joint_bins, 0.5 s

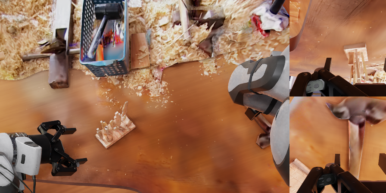R joints 6 9 -26 -151 11 159 -58, 398 -401 42, 0 0 -100, -45 89 0, 69. L joints -80 -47 105 -170 2 175 97, 349 131 64, 20 -68 -70, 96 28 0, 89. Camera 66 -15 958, 42 -5 -91, -12 -99 0

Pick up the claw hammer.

123 139 136 129 141 137 120 106 128 129 127 128 128 128 128 255
